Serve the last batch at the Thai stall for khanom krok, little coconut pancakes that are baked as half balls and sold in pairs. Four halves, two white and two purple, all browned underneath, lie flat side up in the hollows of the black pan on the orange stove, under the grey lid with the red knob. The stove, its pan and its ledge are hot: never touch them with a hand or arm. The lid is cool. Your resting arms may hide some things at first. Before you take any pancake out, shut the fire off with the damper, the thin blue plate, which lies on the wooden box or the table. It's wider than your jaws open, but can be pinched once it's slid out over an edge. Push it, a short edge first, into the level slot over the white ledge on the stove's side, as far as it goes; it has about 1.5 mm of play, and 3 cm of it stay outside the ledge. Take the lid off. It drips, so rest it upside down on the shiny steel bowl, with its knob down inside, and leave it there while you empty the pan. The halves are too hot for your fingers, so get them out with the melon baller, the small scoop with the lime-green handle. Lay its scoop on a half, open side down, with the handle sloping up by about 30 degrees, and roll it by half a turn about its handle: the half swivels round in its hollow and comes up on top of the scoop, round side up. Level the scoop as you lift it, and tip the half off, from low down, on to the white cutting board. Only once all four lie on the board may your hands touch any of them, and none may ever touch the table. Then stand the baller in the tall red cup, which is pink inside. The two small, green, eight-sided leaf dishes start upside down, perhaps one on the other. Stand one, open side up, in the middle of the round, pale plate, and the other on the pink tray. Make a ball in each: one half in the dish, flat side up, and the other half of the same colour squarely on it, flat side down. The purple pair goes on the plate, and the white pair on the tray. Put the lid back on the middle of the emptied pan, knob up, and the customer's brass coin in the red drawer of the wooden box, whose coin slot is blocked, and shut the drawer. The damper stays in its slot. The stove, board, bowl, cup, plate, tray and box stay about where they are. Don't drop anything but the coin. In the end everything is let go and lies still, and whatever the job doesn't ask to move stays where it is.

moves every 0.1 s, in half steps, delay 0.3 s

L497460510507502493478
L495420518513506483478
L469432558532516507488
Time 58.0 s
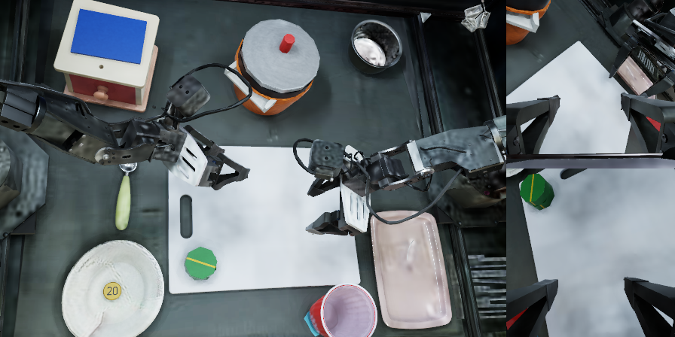C567 R572688295455588484479472406067 L536674311587547513457561567067

L444468592547524534500
L432494613550526552500
L431498613547528560500
L433498605539530563500
L433496603535532567500
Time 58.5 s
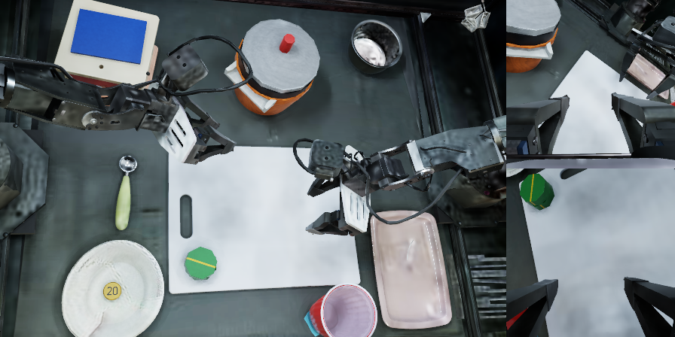C567 R572688295455588484479472406067 L528668325581557514460536584046

L436500597524536570500
L440500595518536572500
L440500593510536573500
L440498591502538572500
L445498586494536570500
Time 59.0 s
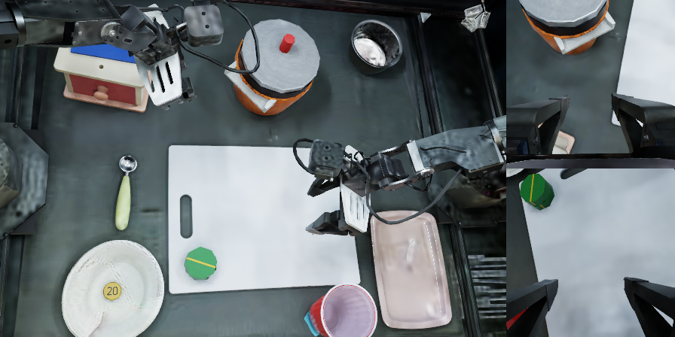C567 R572688295455588484479472406067 L512671347545588513478497598046

L447496582491532565500
L465512557492520546500
L481528535496510526500
L497518516499504508500
L503502506
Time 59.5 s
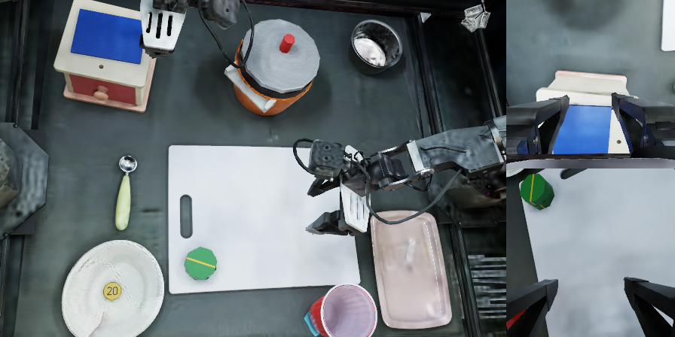C567 R572688295455588484479472406067 L499674365497600503507497600046

L506492502
L504490502
L504490502
L504490502
L504490502
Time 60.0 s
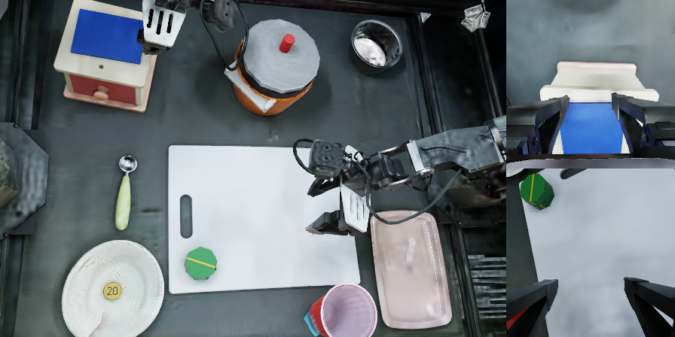C567 R572688295455588484479472406067 L498677367492600502509498600046

L504490500
L504490500
L504490500
L504490500
L504490500
L504490500
L504492500
L504492500
L500492500
L500494500
L500494500
L498508500
L498522500
L496530500500500502500
L492530497
L480524498
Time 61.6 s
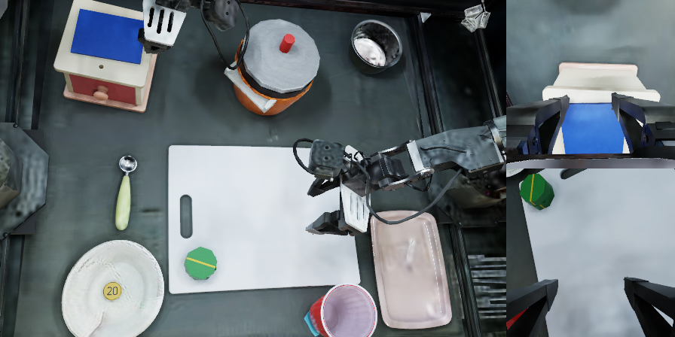C567 R572688295455588484479472406067 L499678367494600503509497600046

L468518499
L460512501
L456510500
L454510502
L452512500
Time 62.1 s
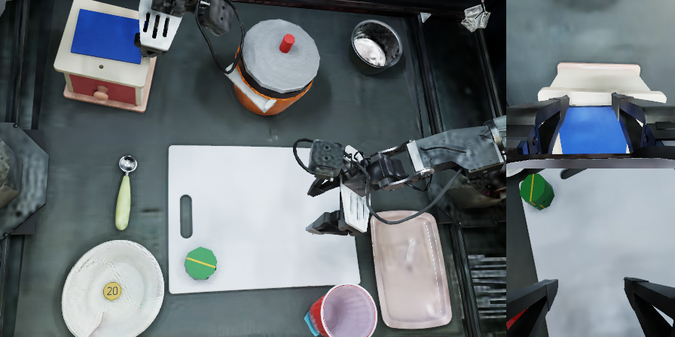C567 R572688295455588484479472406067 L496680367494600504510497599046

L452510500
L454510500
L456510500
L458510499
L470512498
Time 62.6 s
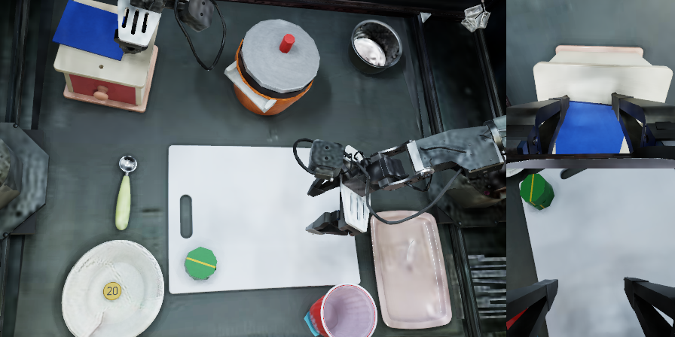C567 R572688295455588484479472406067 L487680368494600504510497599046

L480512496
L484482499521508494485
L482452501544520484485
L479442508562532477491
L477454510570542478500
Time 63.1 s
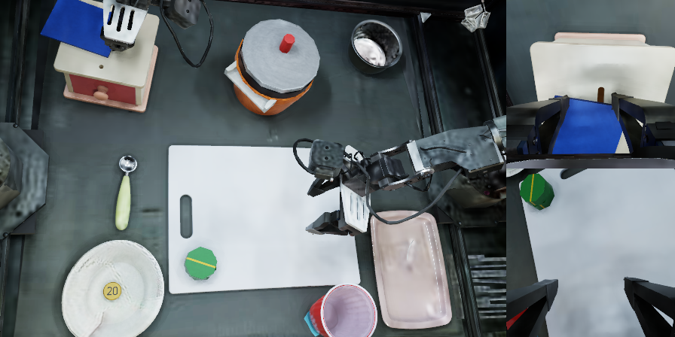C567 R572688295455588484479472406067 L483680368495600507511493599039

L469472515574544482500
L464482519573544486500
L460492523575544492500
L454498526575542496500
L446504526568538506500
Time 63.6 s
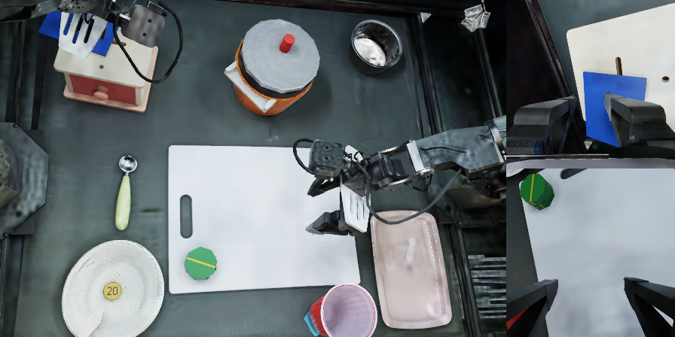C567 R572688295455588484479472406067 L478668372521581555532441574030

L444510523561536513500
L446518520549532518500
L447522516541530519500
L449528508525530518500
L452536504513530515500
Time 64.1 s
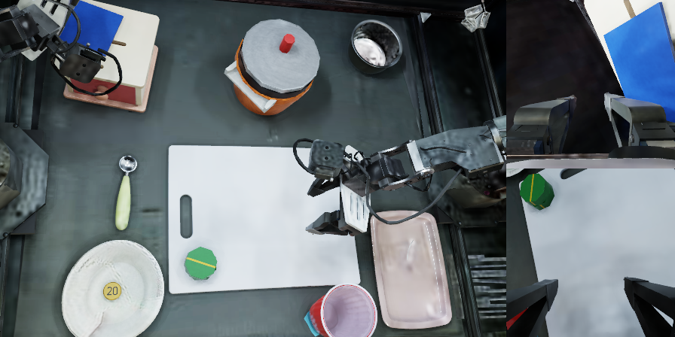C567 R572688295455588484479472406067 L466664379540543581550416520030

L456542492499536508500
L461544485492542499500
L464540477482552480500
L470538469473560466500
L479536462470564451500
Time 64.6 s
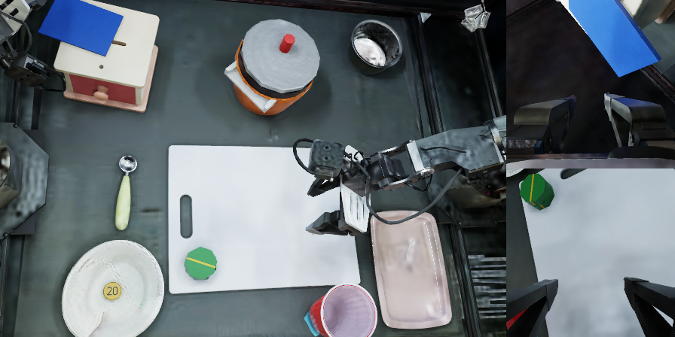C567 R572688295455588484479472406067 L454668380555536575561421493030

L488536457469566443500
L498536454469566439500
L506536452467566437500
L513534461472554450500
L525530468475544462500
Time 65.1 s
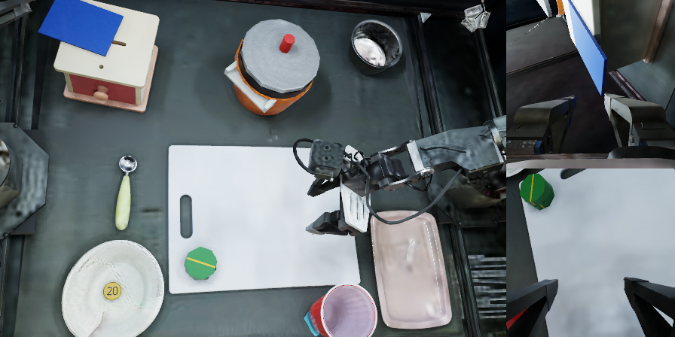C567 R572688295455588484479472406067 L449675373592522533527405486030

L522518478484526479500
L513508487489512489500
L507502491493504493500
L507500493495502494500
L507500493494500496500
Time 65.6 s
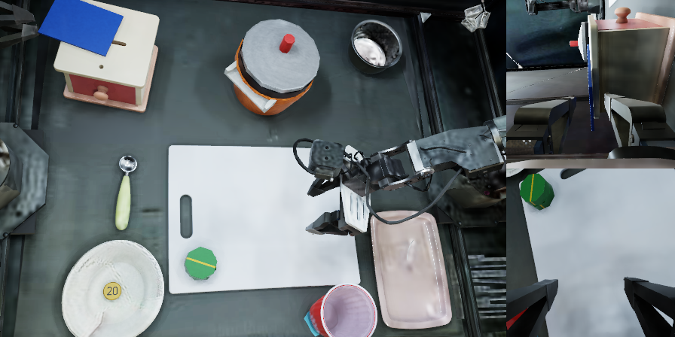C567 R572688295455588484479472406067 L451680368600501504502400494030

L507500493494500496500
L507502493494500496500
L507502493492500495500
L506500495492500495500
L506500495492500495500
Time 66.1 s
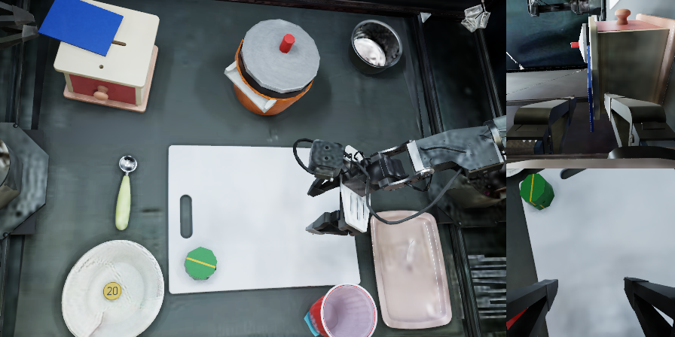C567 R572688295455588484479472406067 L451680368600501504501400494030

L507500493492500495500
L507500493492500495500
L507500493492500495500
L513500511492500495500
L522500530491498493500
L534502529491500493500
L540502521492500495500
L535502509494500498500
L532502503494500498500
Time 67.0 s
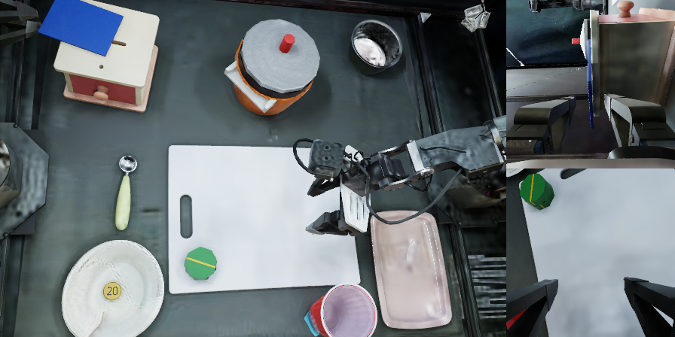C567 R572688295455588484479472406067 L454680372600499505499400496030

L520500498
L512502495494500498500
L506502495494500498470
L507500493494500498470
L507500493494500498484
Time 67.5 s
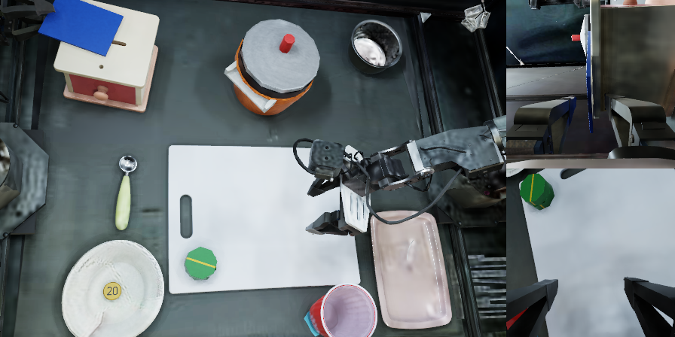C567 R572688295455588484479472406067 L459680374600499505499400495030

L507502493
L507502493
L507502493
L523466484
L538428477
L571404468498498500498
L596400460500494500498
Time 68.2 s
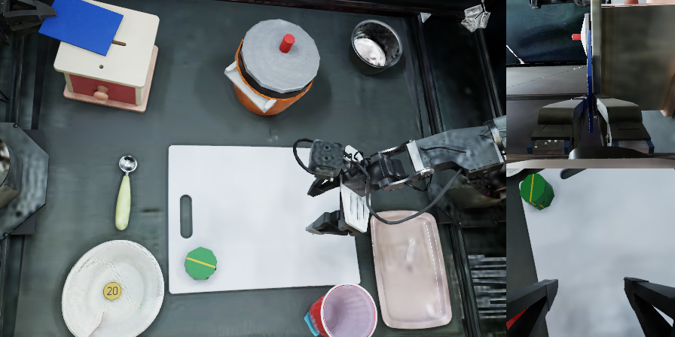C567 R572688295455588484479472406067 L460679374600498506498400497004

L616410455498488500498
L624422456498482500498
L626438458498474500498
L626450462498468498498
L605468469496466498498
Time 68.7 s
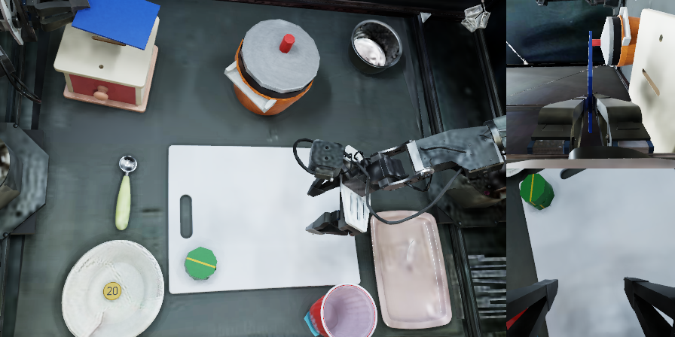C567 R572688295455588484479472406067 L480659366599500512501400497004

L584484475494466496498
L558496483492468497498
L543504488492470497497
L533510491492472497498
L529514490492476497498
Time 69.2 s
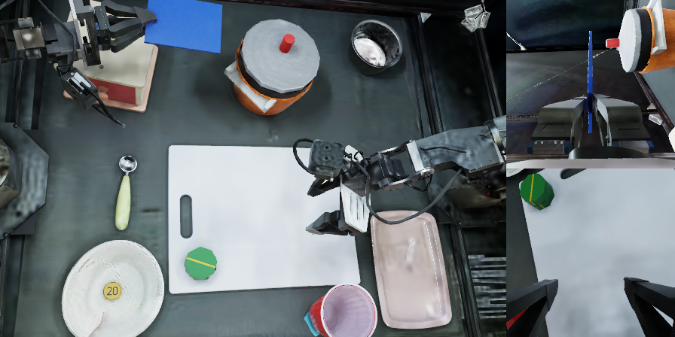C567 R572688295455588484479472406067 L503652358594500533502400495004

L525516488490478497498
L521520488490478499498
L519526486490478501498
L519526486492478499498
L520530480492476499498
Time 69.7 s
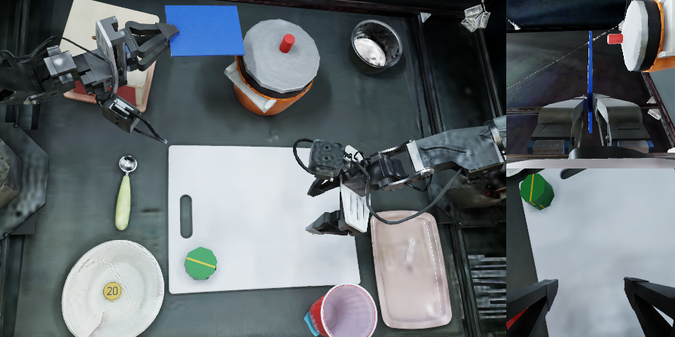C567 R572688295455588484479472406067 L510653355587500550502400496004

L522530476494472500498
L525534466494468500498
L526540458496466500498
L527554444496460500498
L528564432498454500498
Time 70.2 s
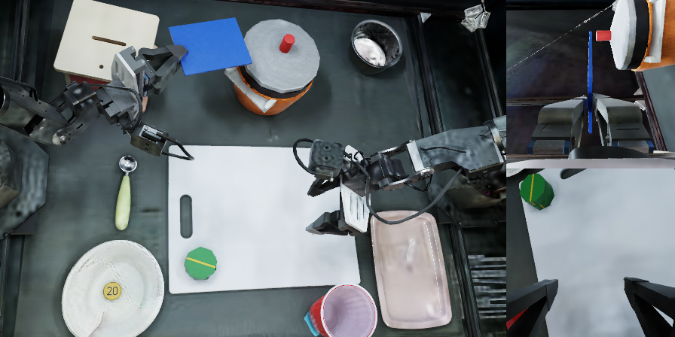C567 R572688295455588484479472406067 L514660350576503565504400501004

L528572424498456502498
L528578424500460502498
L526568448500470500498
L525554470500480500497
L521536492500488498497
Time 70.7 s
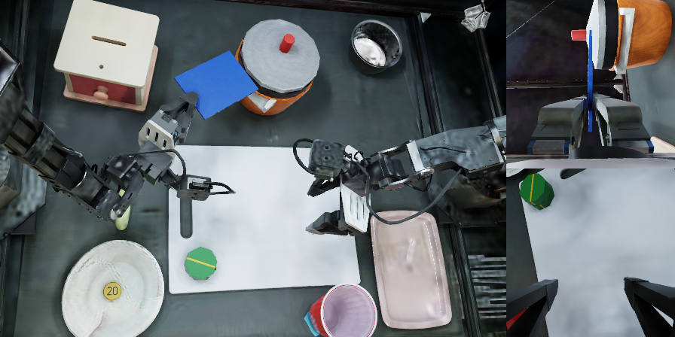C567 R572688295455588484479472406067 L520674336552506585505400504004

L518524501500494496497
L514510503
L508502505
L506498502
L504496502
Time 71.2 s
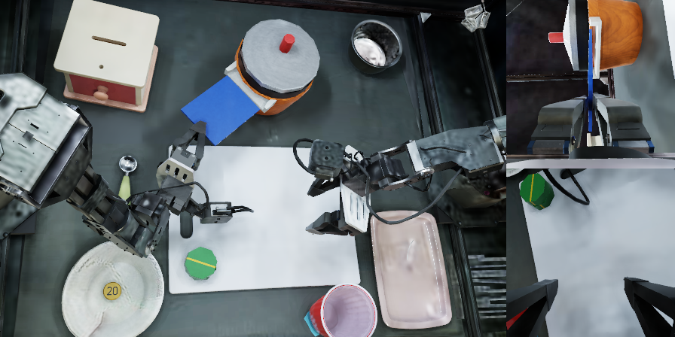C567 R572688295455588484479472406067 L523683332544506590506400504004

L504496502
L504496502
L504496502
L504496502
L504498502
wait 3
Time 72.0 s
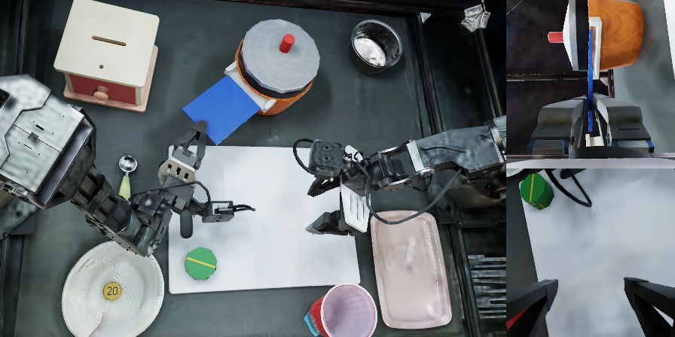C567 R572688295455588484479472406067 L524682332544505590504400504004

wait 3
L506502502
L509504507500498498497
L507512507
L506518504
L507514507
L513506513
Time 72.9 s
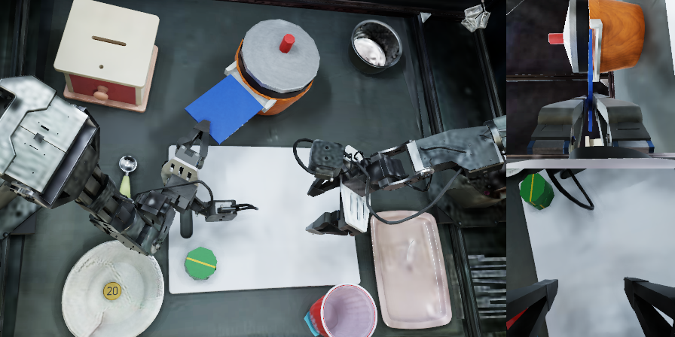C567 R572688295455588484479472406067 L525683333543505590503400504004

L518502520
L522502520
L528502524
L532500527
L534500531
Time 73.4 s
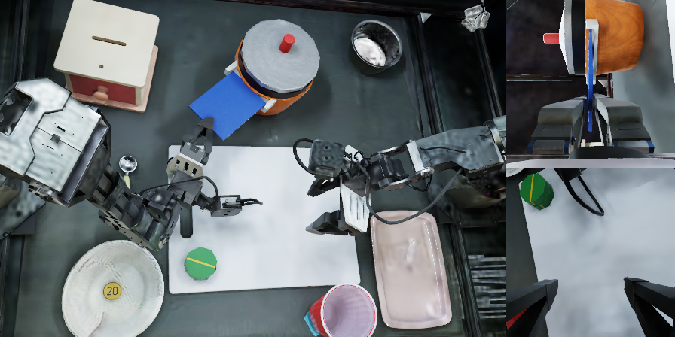C567 R572688295455588484479472406067 L528685336542504590502400504004

L534500531
L534500531
L534500531
L530498527
L526498524
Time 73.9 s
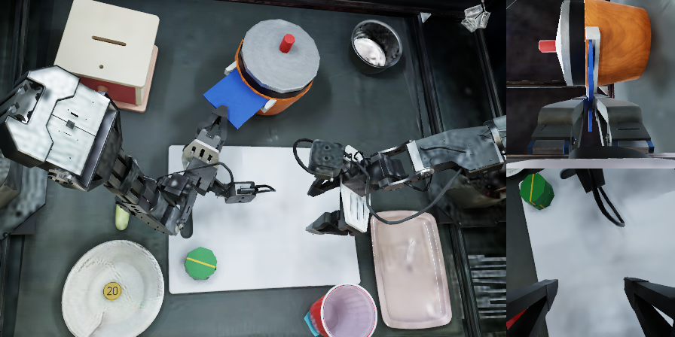C567 R572688295455588484479472406067 L534685343543505590503400504004

L521498518
L519498516
L513498509
L508498505
L506498500
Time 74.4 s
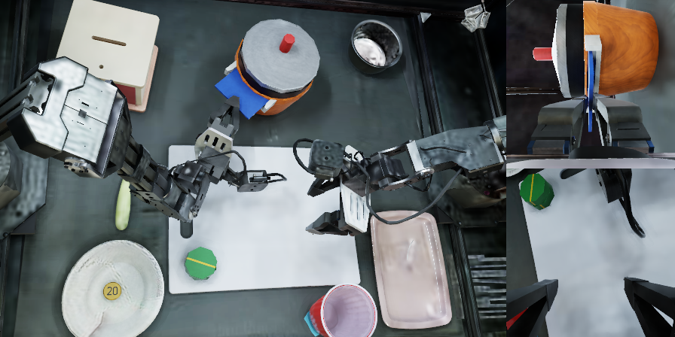C567 R572688295455588484479472406067 L539685348543505590503400504004

L506498500
L504498500
L504498500
L504498500
L504498500
L504498498
L504498498
L504498498
L504498500
L502496500
L502496500
L502496498
hold
L500498498500500500520
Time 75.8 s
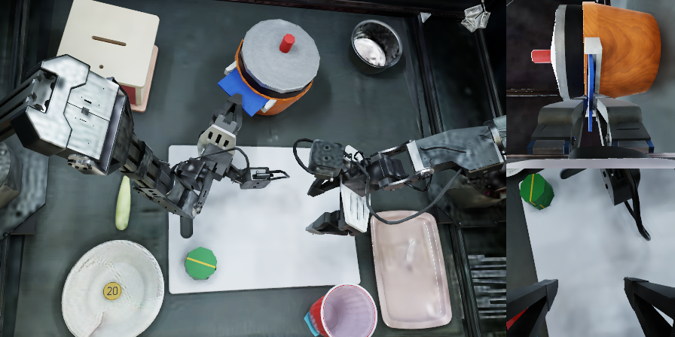C567 R572688295455588484479472406067 L540685349543505590503400504004

L500498498500500500520
L500498498500500498513
hold
L496498500
L496498500
L496498500
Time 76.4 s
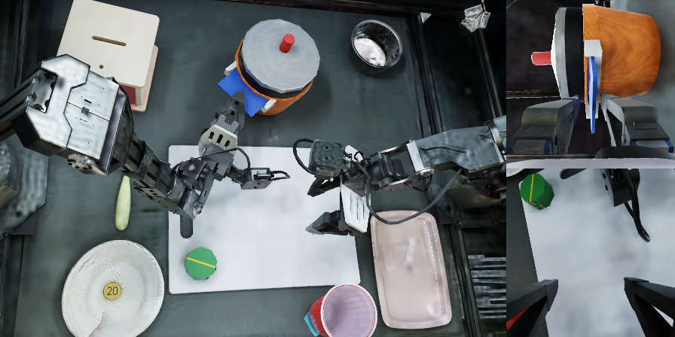C567 R572688295455588484479472406067 L540685348543505590504400504022

L479498464
L462496427
L466454427498506500523
L476410452494510500523
L494396501482532503513
L510408529471554506500
L522424546475568516500
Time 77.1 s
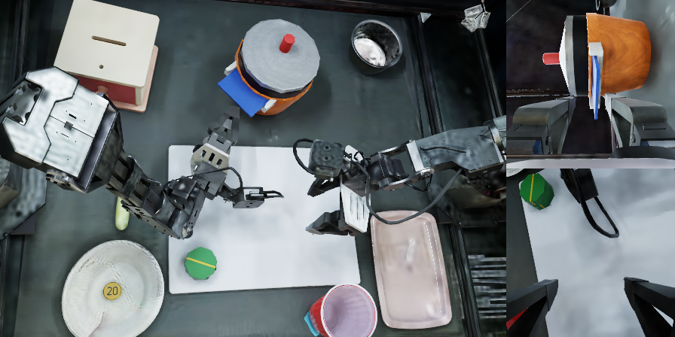C567 R572688295455588484479472406067 L537679338546506588505400504043

L528432554484572525500
L530450551499570538500
L530460547510568545500
L531472543518562552500
L529476542523556556500
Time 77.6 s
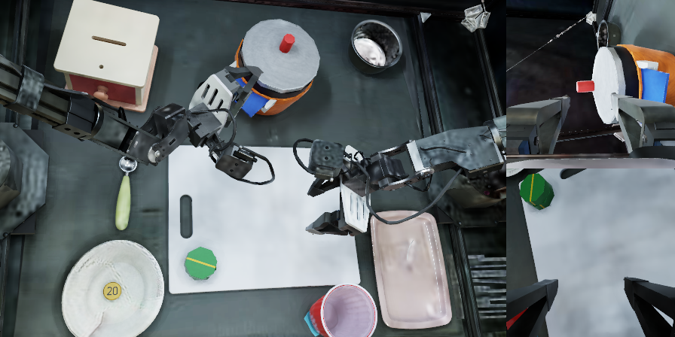C567 R572688295455588484479472406067 L543661347579527555524404514044

L527484540527550560500
L527492538527546560500
L525504536529542565500
L525508538529538567500
L523510538531534567500
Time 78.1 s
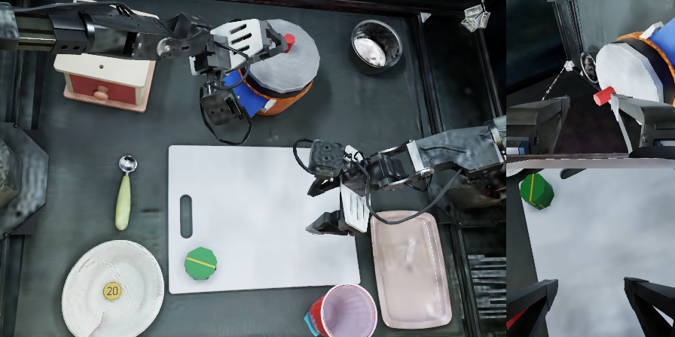C567 R572688295455588484479472406067 L550655356579556526561424479044

L523512540530530569500
L521516536529524567500
L524518528529522565500
L521518518522516554500
L517512509517510542500
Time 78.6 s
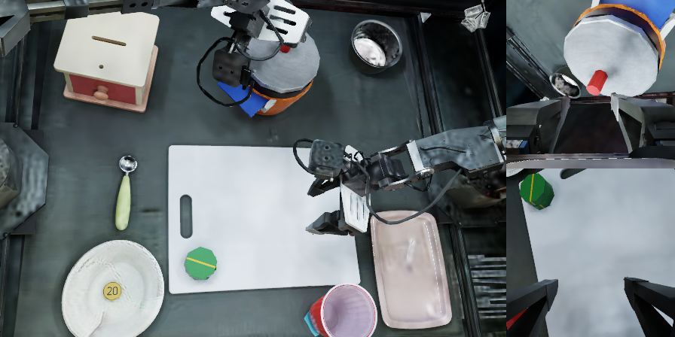C567 R572688295455588484479472406067 L554658366548584526580471448044

L510508503510506523500
L506502497503504508500
L507500493
L505500492
L505502492
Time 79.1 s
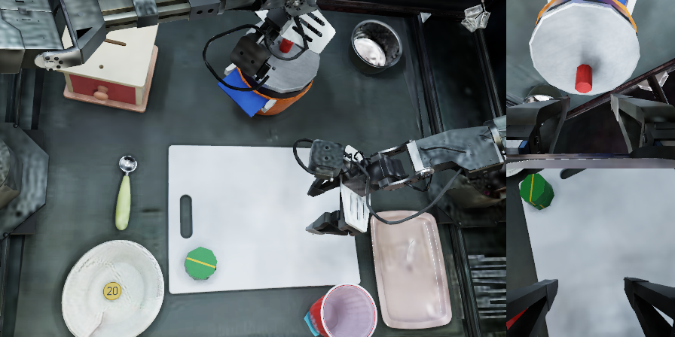C567 R572688295455588484479472406067 L557660370526590534580500440044

L505500492
L505500492
L505500492
L505500492
L505502492
L502500494
L502500496
L502500496
L502502496
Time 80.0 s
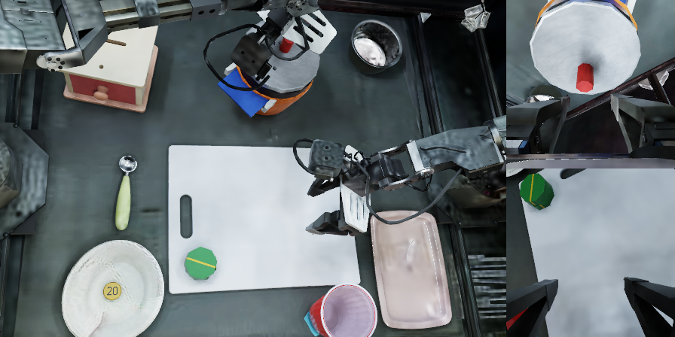C567 R572688295455588484479472406067 L557660369526590534580500440044

L502502496
L502502496
L502502496
L500502496
L500502496
L500502496
L500502496
L502520494
L504536494
L502544496
L502544498
L500534498
L498530500
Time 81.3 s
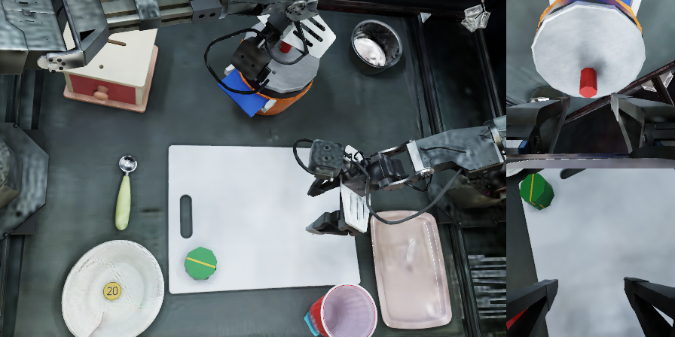C567 R572688295455588484479472406067 L558664369527590533579499439044

L498520500
L498514500
L498510500500500502463
L496510500500500502463
L496508500500498502477
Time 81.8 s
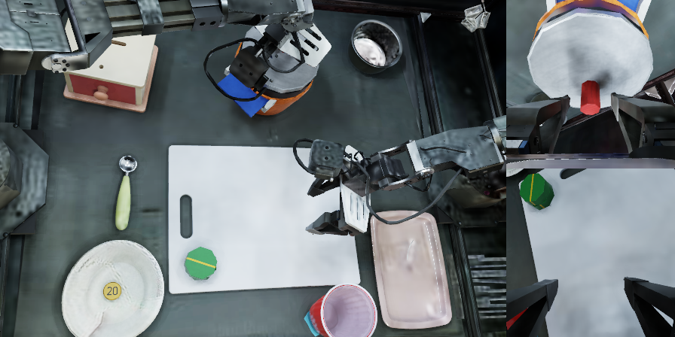C567 R572688295455588484479472406067 L559668369527590533579500439044

L496506498498498502489
L496506498500500502489
L498506498500500500489
L495464494494494498490
L491422489490490497490
L482406470471472486490
L474414454456456476490
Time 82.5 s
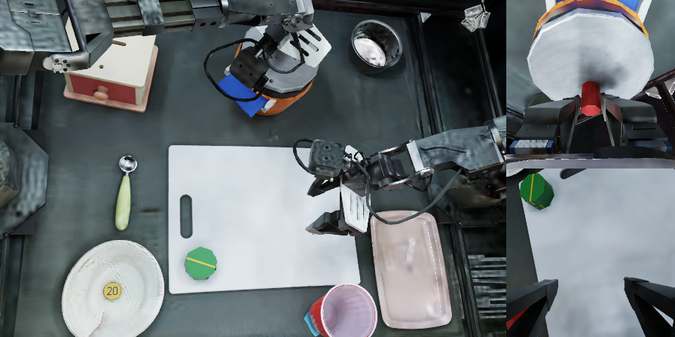C567 R572688295455588484479472406067 L559668368526591533579500439020

L466426445446448469490
L464434447444446469490
R498468504493508509461 L462450447442444469490
R493436507486516519461 L465460443442444471490
R485416517473528536474 L465470443442444469490
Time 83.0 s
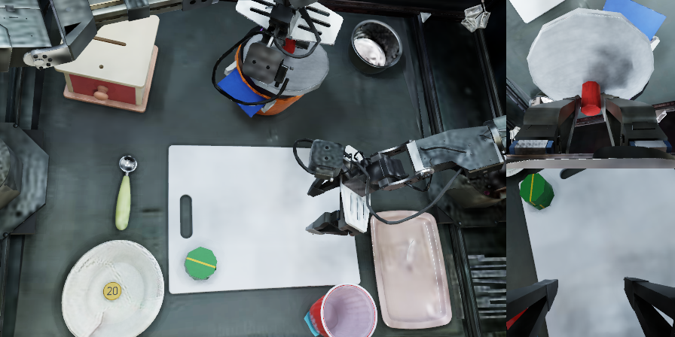C567 R572688295455588484479472406067 L554653358532594512591473470020

R480416524466538549492 L467474441442444469490
R477416532461544555500 L467482443440444469490
R477416532461544559500 L469486443440444469490
R475412532459544559500 L468494445440444469490
R477412534459544559500 L468502445440442471490
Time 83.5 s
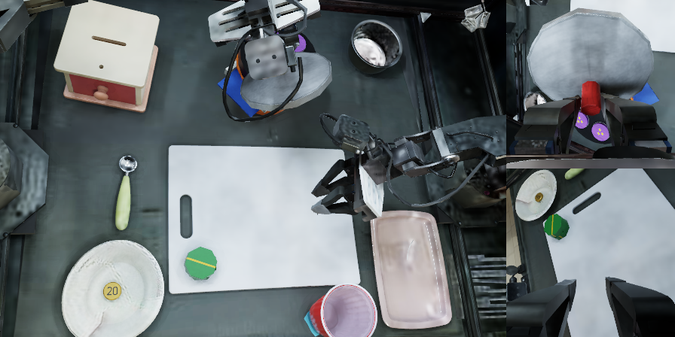C567 R569674298431570481471449419029 L547648344551585490584452526020

R479410534461542559500 L470508445438442471490
R479408534461542559500 L470514445438442471490
R479406534463542559500 L472522450440444471490
R479406534465542559500 L472528450442446473490
R471418534470538552500 L477528458453456480490
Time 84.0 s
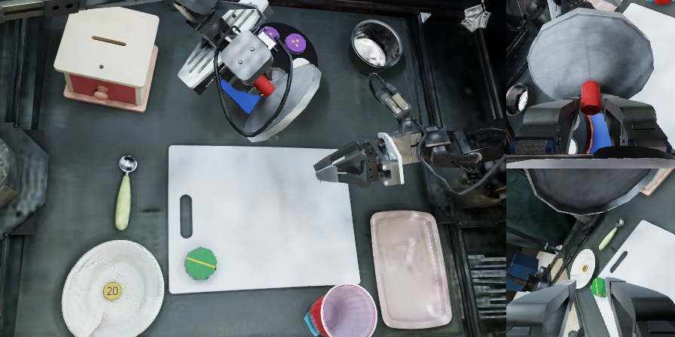C567 R564655306404528494479416451029 L541649332574565483551460576020

R461426535474534546500 L483526468463466485490
R446446526485522531500 L489520485477480492490
R438466517495510516500 L494514496488490497490
R457480507500502506500 L496510502494496501490
R477486506 L498508502
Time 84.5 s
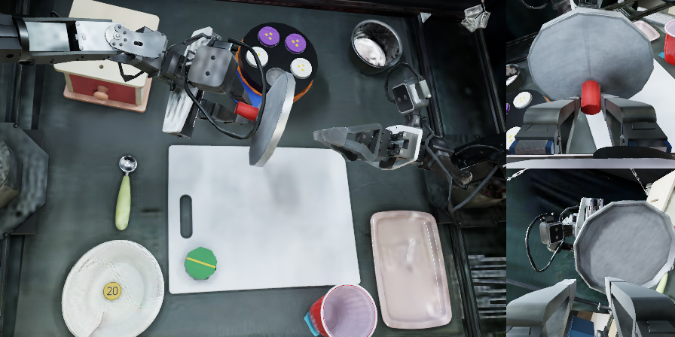C567 R557638313402493519502403474029 L536654323587548490521481596020

R490490499 L498508500
R492492499 L498506502
R494490500 L498506502
R494488500 L498506502
R494490500 L500506502
